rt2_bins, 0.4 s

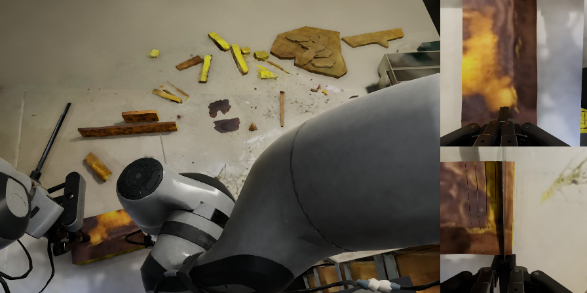R 252 100 45, -13 -2 -99, 6 -100 1, 17. L 307 323 57, -24 -19 -95, -97 -6 25, 0. Camera 147 21 772, 43 -8 -90, -19 -98 0

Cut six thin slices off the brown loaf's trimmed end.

0 126 124 119 171 136 130 254 128 128 128 128 128 128 254
